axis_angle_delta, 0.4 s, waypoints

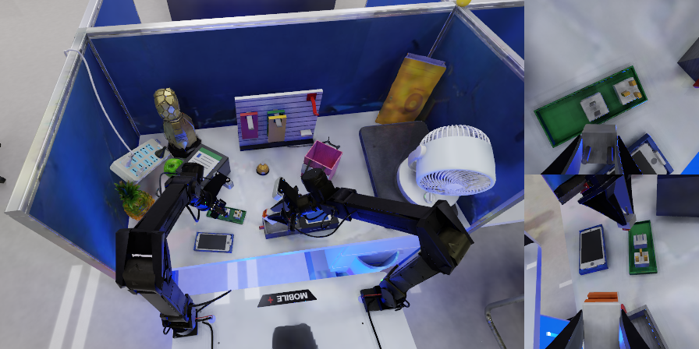R 258 19 138, 11 84 -53, 93 -28 -25, 26. L 325 185 84, 18 -39 -90, -71 -68 16, 25. Camera -131 96 939, 56 -7 -83, -12 -99 0

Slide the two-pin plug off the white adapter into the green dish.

right position: 0.0 0.0 0.0; rotation: 0.21 -0.45 -0.87 0.1; gripper: 0.0
left position: 2.8 2.9 -3.2; rotation: 0.72 -0.09 0.69 15.3; gripper: 0.0
